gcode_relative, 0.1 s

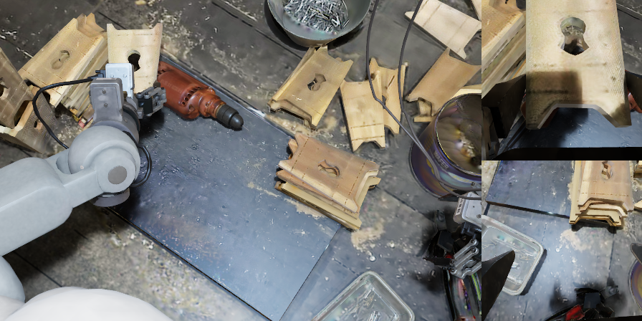R 441 -140 242, -14 52 -84, 96 26 0, 100. L 385 426 201, 58 43 -70, 60 -80 0, 83. Camera 114 5 1186, 25 17 -95, 57 -82 0

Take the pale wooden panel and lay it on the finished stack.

T1 G91 G1 X0.1 Y-0.3 Z-0.1 A0.0 B0.0 C0.0 S101.4
T2 G91 G1 X-1.9 Y10.5 Z-0.4 A0.2 B-0.4 C4.1 S61.6
